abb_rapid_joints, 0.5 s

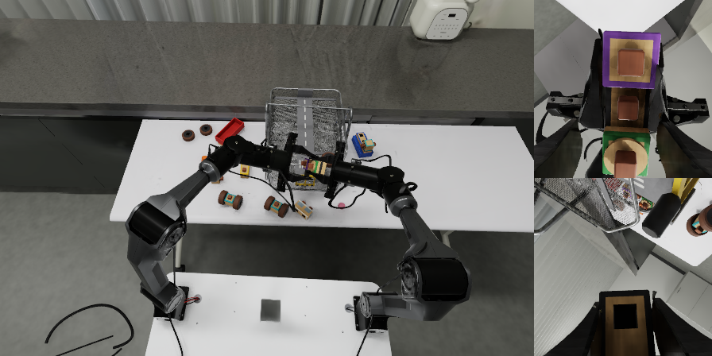R joints 4 83 -56 80 54 38, 342 -104 254, 45 82 -35, -78 16 -61, 31. L joints -30 103 -86 -76 56 -49, 307 -95 292, 3 -94 -33, 79 -18 59, 51. Camera -130 -2 938, 52 3 -85, 5 -100 -1
T_ROB_R: MoveAbsJ [3.7,82.8,-55.6,79.8,54.2,38.0], vmax, fine, tool0;
T_ROB_R: g_MoveTo 31.2;
T_ROB_L: MoveAbsJ [-30.5,102.9,-85.5,-75.8,55.5,-49.3], vmax, fine, tool0;
T_ROB_L: g_MoveTo 51.0;

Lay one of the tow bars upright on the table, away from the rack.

T_ROB_R: g_MoveTo 17.9;
T_ROB_L: MoveAbsJ [-32.3,104.2,-87.1,-76.0,52.5,-49.3], vmax, fine, tool0;
T_ROB_L: g_MoveTo 52.0;
